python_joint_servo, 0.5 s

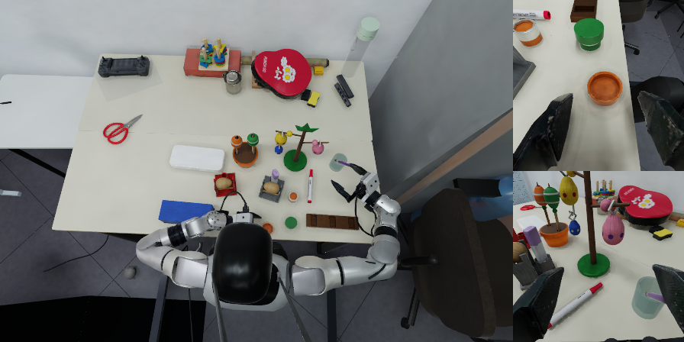R joints -35 -86 65 27 99 -31 61, 324 -279 151, 69 71 -17, 72 -70 -1, 82. L joints -24 59 -50 -39 -32 26 -28, 154 -13 42, 1 -87 -50, -100 -1 1, 60. Camera -5 -18 1004, 35 2 -94, 6 -100 0
right.servo_j([-0.613, -1.502, 1.131, 0.476, 1.720, -0.540, 1.073])
right.gripper.move(0.082)
left.servo_j([-0.413, 1.023, -0.864, -0.681, -0.566, 0.458, -0.480])
left.gripper.move(0.060)

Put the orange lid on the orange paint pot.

right.gripper.move(0.083)
left.servo_j([-0.434, 0.845, -0.979, -0.562, -0.454, 0.474, -0.433])
